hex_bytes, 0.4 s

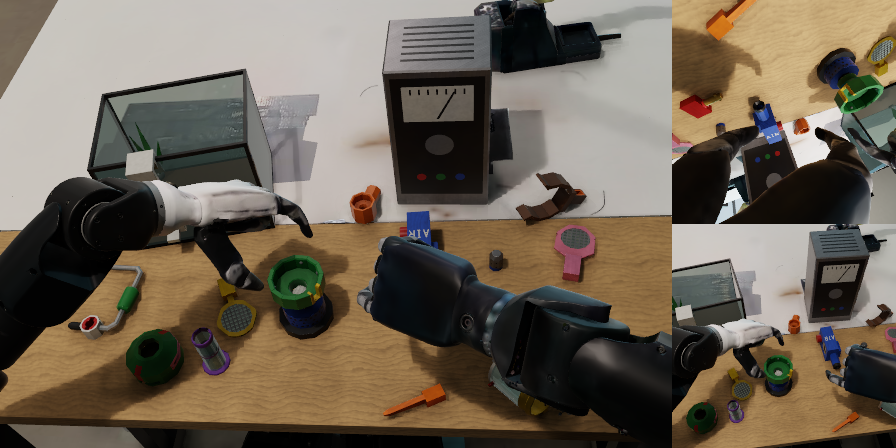R -19 592 391, -18 82 54, -94 -31 16, 51, tips -18 68 182, -20 140 190, -26 87 129, -44 91 126, -64 96 121. L -152 605 463, 38 87 -31, 64 0 77, 73, tips 9 81 159, 8 176 161, 19 114 109, 36 109 105, 54 114 103. Camera 710, -11 76 64, 99 14 0

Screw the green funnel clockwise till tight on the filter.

87792A98E7035825B55788008008008008008008008008008008008008008008007FA8087F87F97F97FF00A800800800800800800800800800800800800800800800
